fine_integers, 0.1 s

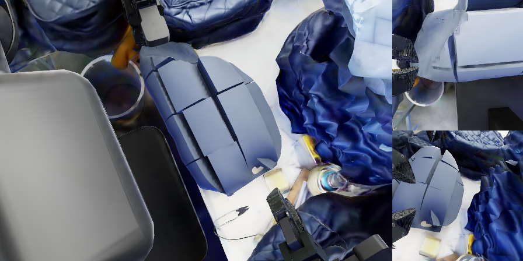R 336 -116 239, 15 72 -67, 35 -68 -65, 41. L 216 352 126, -8 -12 -99, -100 6 7, 8. Camera 179 -51 1001, 7 16 -98, 92 -38 0
33593,-11624,23864,-23107,-3470,-3529,4142,21616,35194,12626,20630,-21760,530,781

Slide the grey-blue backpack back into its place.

33571,-11627,23864,-23093,-3476,-3536,4225,21697,35365,12018,20658,-21777,442,752
